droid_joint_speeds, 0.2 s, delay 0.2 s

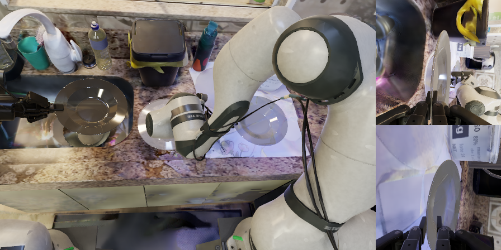R joints -4 36 37 -137 -78 93 81, 399 -288 49, 23 -87 -43, 11 -42 90, 19. L joints 1 18 31 -141 -69 96 70, 411 297 146, 21 -90 -37, 9 -37 93, 5. Camera -16 0 844, 46 -13 -88, -7 -99 11

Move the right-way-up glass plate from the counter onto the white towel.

[-0.27, -0.52, 0.26, -0.20, 0.31, 0.40, -0.33, 0.79, -0.10, -0.11, -0.06, -0.13, -0.10, 0.13, -0.03, 1.00]
